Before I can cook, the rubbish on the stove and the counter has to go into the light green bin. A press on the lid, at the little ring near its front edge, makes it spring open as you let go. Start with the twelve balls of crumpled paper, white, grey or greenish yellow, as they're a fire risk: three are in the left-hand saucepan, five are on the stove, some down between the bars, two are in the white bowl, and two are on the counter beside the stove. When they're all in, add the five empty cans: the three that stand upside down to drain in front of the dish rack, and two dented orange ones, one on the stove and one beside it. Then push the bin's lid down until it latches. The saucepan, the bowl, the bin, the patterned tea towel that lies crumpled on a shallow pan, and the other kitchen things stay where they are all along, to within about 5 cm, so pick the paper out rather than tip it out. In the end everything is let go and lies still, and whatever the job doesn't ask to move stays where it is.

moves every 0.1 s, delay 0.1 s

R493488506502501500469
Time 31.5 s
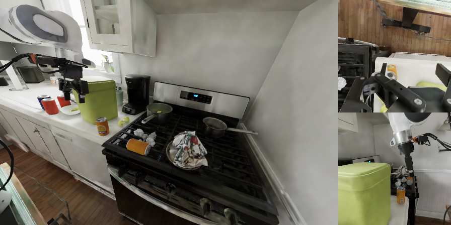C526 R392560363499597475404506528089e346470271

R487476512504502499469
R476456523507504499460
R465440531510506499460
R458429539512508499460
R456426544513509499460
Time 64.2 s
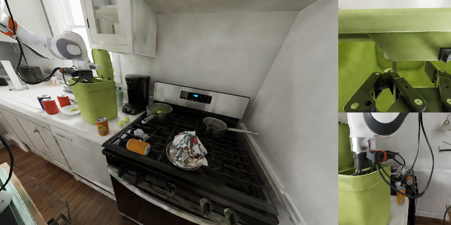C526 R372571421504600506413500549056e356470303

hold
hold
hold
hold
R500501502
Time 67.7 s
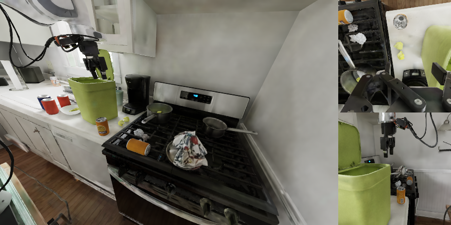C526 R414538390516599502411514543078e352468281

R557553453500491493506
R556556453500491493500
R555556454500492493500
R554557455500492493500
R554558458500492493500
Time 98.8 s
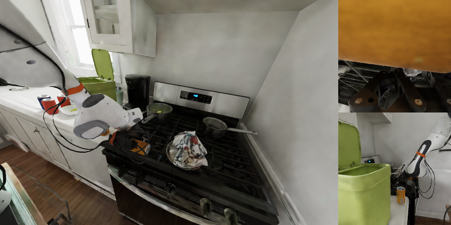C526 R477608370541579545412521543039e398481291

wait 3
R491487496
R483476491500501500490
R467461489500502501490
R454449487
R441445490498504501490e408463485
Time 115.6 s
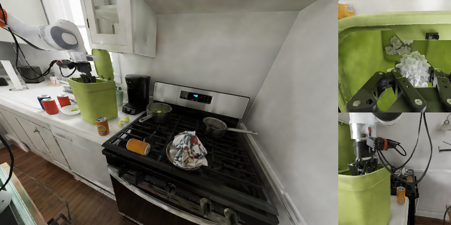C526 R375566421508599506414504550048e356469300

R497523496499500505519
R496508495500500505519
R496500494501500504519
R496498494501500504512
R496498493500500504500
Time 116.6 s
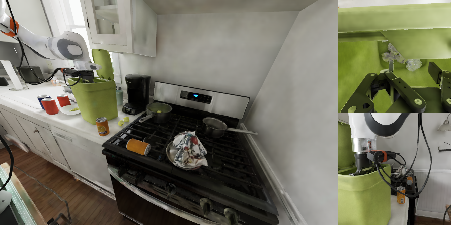C526 R374571420504600506414500551067e357470303

hold
hold
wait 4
R499486501500501499500
R498471501501502499500
R498449500502506496500
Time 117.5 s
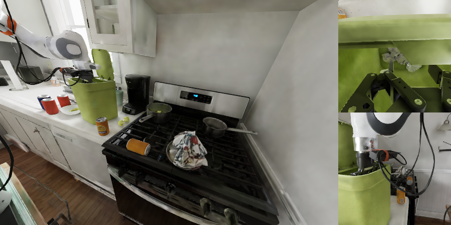C526 R374570420504600506413500550067e356469300

R497432499503510493500
R505423496504514492500
R515422494505516491500
R531434491504517492500
R543447489504518494500
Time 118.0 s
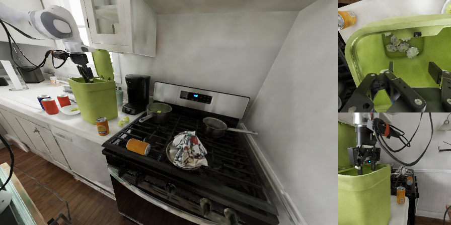C526 R376544418509599512420501560067e354468292

R558465485504518495500
R569478482505519497500
R576491479506520497500
R578501479506520498500
R577510483507519497500
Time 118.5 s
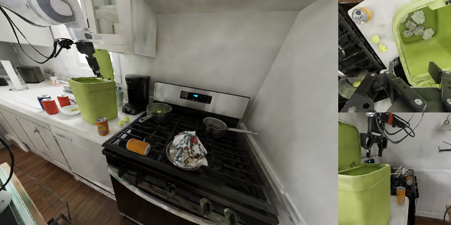C526 R400534411513598516434496575067e354468286

R575517487506519498500
R576523495506520498500
R578528503505521498500
R580533513504521498500
R581537520502522498500
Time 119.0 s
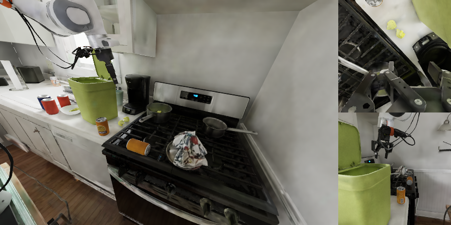C526 R429542406517596520453490588067e358469289

R582537526502522499500
R584536530502522499500
R585536532502522499500
R585537533502522499500
R584539535502522500500
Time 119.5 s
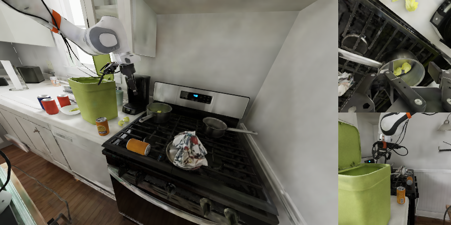C526 R458556410522596518476487596067e370473306

R584541536502522500500
R581544536502521500500
R579547536502519499500
R564548533502515499500
R550548530502511499500
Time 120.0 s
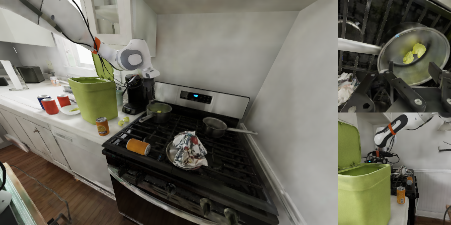C526 R485572416524596514498486599067e384484323

R531534525501507499500
R518518520501505499500
R510505517501504499500
R506498513502503499500
R504498511501503499500
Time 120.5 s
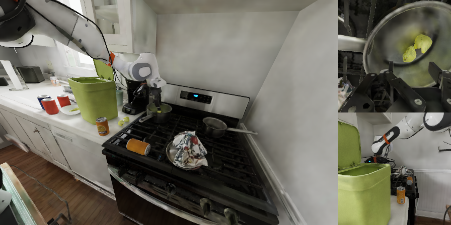C526 R492580420525596514502485599067e391492331

R503500509501503499500
R502503507
R501504506
R500503504
R500501502
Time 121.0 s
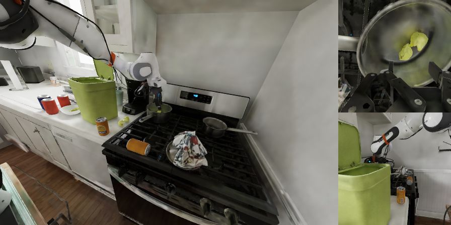C526 R493580423526596514505484599067e391493332

hold
R501499498
R501499497
R501499497
R500499497
R500499498
hold
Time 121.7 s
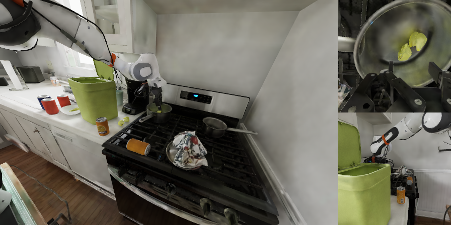C526 R493580423526595514505484599067e391494332

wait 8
R504513500499498501500
R510527502498495502500
R513538503497493503500
R516545506497491503500
R517543509498492503500
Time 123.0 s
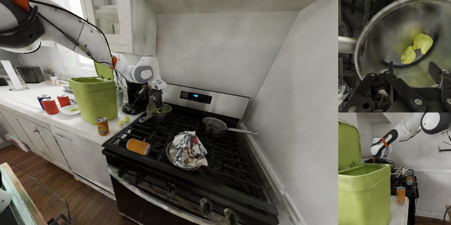C526 R494588421525596511501488599067e393496334

R515539513499492503500
R513532514501494503500
R511527514502495503500
R510521513503497502500
R508518512503497502500
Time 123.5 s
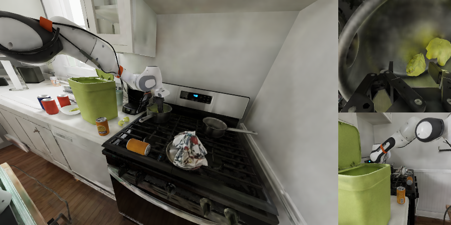C526 R498599422523597509496492600067e397503338

R507512511504498502500
R506509511504498502500
R505506510504498502460
R504505510504498502460
R504505509504498502460
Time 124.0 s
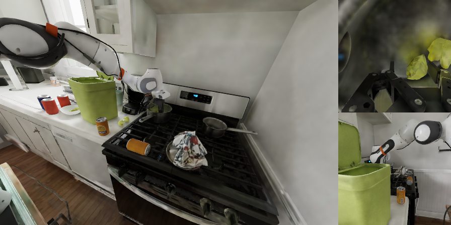C526 R498601423523597508496492600055e399505339

R503506509504498502460
R504506507503498502460
R503504505502499501465
R501504503501499501469
R500504502500499501469
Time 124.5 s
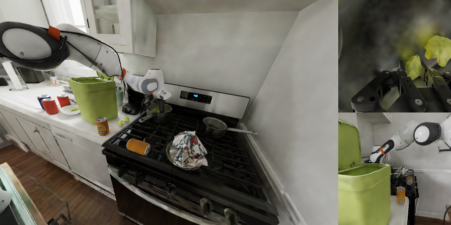C526 R500601425522597512495489599032e400507338

R499504501500500501469
R498503500
R498503499
R497503498
R497503498
R497503498
R497503498
R497503498
R497503498
R497503498
R497503498
R497503498
R497503498
R493488495499499500490
R489474492
R477455484499496500490
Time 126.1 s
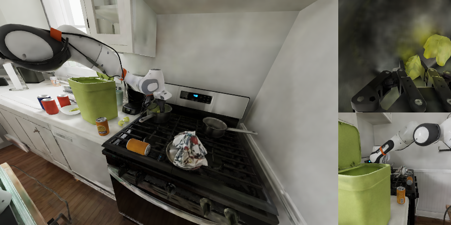C526 R500601426522597513494488599032e399505337

R466436475499493500490
R448427468499489500490
R434425463498487500490
R423433464497486500490
R417442465497486500490
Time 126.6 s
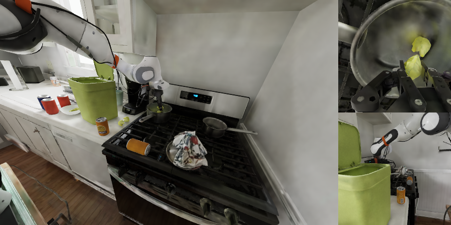C526 R489579423520596518482486597032e391492329

R414448466496486499490
R413451466496485499490
R412451464496484498490
R412451463496484498490
R412451462497484497490
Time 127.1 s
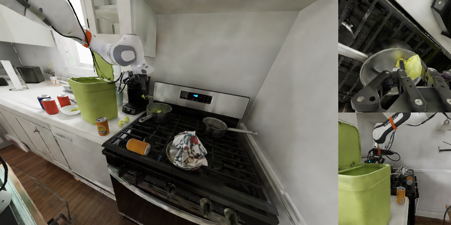C526 R460561420516597521463486592031e376477314

R413452462497484497490
R414453464497484497490
R416454466496484497490
R419456470496484496490
R422459473496485496490
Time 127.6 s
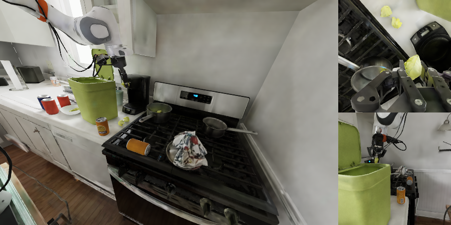C526 R428542416511597523444487582031e361469298

R425465479495486496490
R428470484494486496490
R432482490494487496490
R436491495493488496490
R443507497493489496490
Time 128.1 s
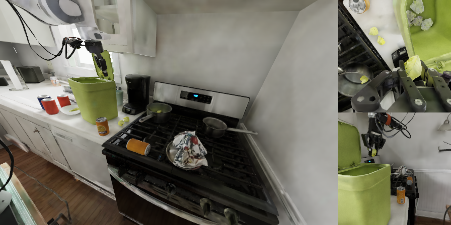C526 R398531416508598520429491570031e354468289

R448519498493490496490
R455537498493491496490
R460553497493491496490
R470567499492491497490
R478574502492490498490
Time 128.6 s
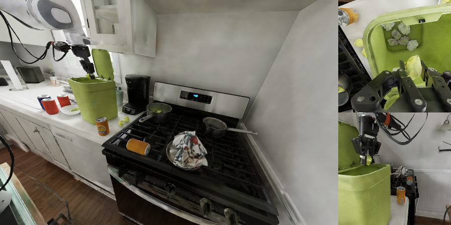C526 R377544419504599513419496558031e353469293

R489572503493491499490
R497568503494492499490
R503552500497495498490
R505538497499497497490
R505519495500498496519
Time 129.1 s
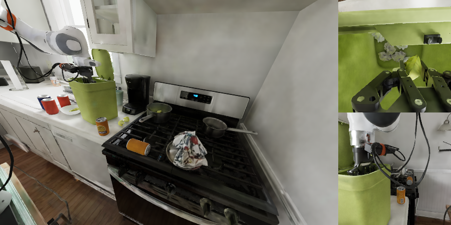C526 R372570422500600505414497551031e356470303

R505506492501499496519
R506499492501499496519
R506497491501499496512
R505497491501499496500
R505497491501500496500
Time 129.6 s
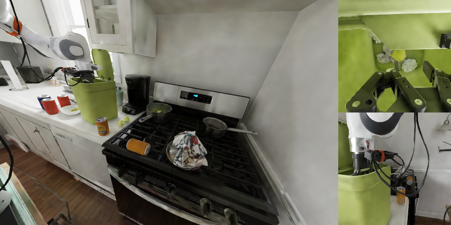C526 R372572423500600505413497550050e357470304

R505497491501500496500
R504498492501500497500
R502498494
R501499496
hold
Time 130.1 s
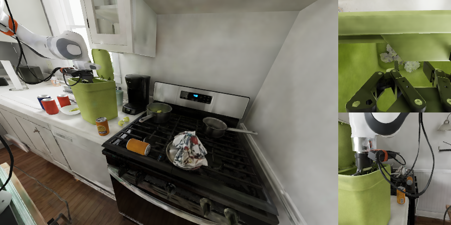C526 R373571420503600506413500549050e356470302

hold
R500501502
R500501502
R500501502
R500501502
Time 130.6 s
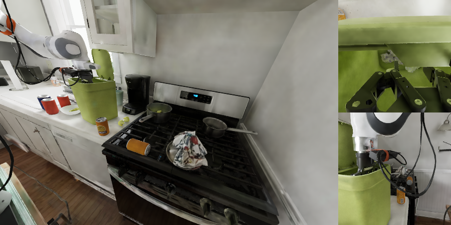C526 R373571420503600506413500549050e356470301

R500501502
R500501502
R500501502
R500501502
R500501502
R500501502
R500500502
R500499502
R500499502
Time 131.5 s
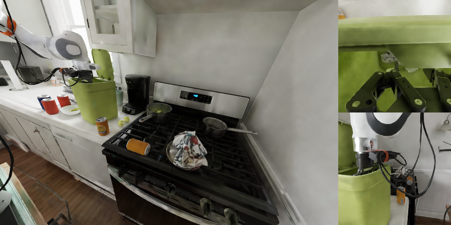C526 R373571420503600506413500550050e356470302

R500499502
R500499502
hold
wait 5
R500485498
R500470498500501499500
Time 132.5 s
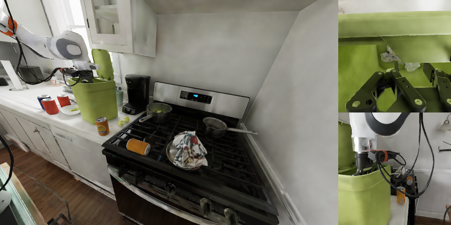C526 R374571421503600507413499550050e356470301

R502449495503501497500
R504433491505501495500
R512424487507500495500
R520421486507500496500
R532432485506499499500
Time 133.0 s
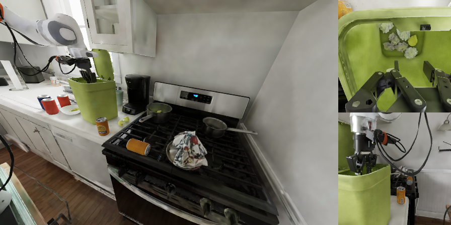C526 R376549422508599514414500551050e355469295

R541445487504498501500
R553465486504496503500
R560479486504495504500
R565495485505495506505
R568503485506494507505
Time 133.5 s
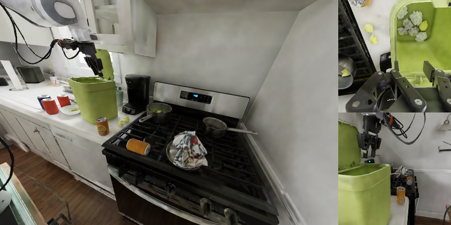C526 R398534417509598519414497551052e355468290

R568511489507494507510
R567517494507495507506
R568525500507495507510
R570528505507496507505
R574530510507496506509
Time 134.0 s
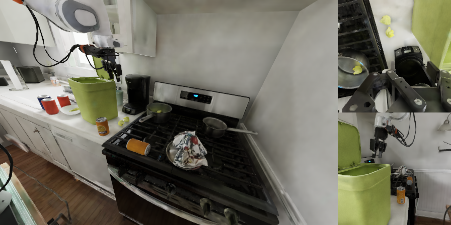C526 R425540412501597525413488549066e361469294

R577531513507497506500
R579532516507497505500
R581532518507497505500
R581533519506497505500
R582534520506498505500
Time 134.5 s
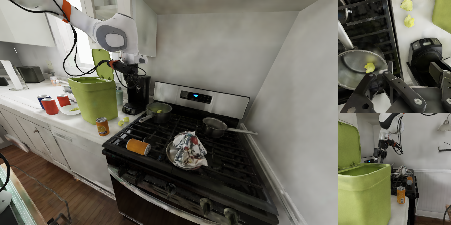C526 R454553414495595530414481548071e374474309

R581536521506498505500
R580537521506497505500
R577539522506497505500
R574541523506497505500
R555542525506497504500
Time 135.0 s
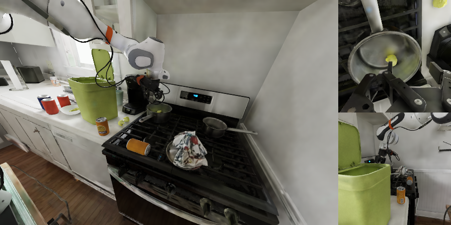C526 R482569418491594533416475549071e390488325

R537542527506496503500
R520527523505496503500
R510510518505497502500
R506495511506497501500
R504488506506498502500
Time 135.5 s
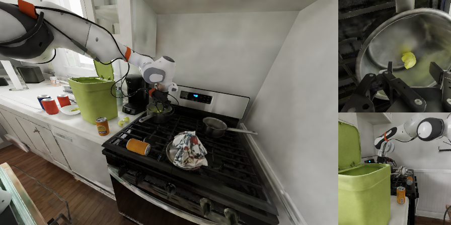C526 R491583424490594533416474547071e401501332

R503488503506498502500
R502491502505498502500
R502494500504498502500
R500498500503499501500
hold
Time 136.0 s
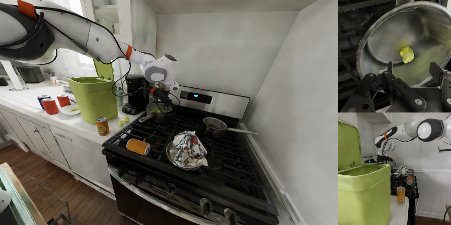C526 R492580424488592537416471545071e402501332

R498501501
R498501501
hold
hold
hold
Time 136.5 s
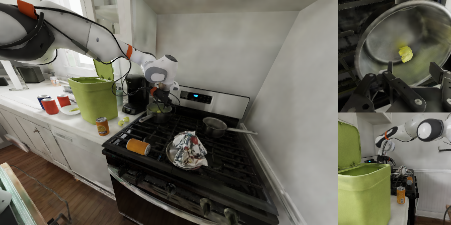C526 R491580425487592538416470544071e402501332

hold
hold
hold
hold
hold
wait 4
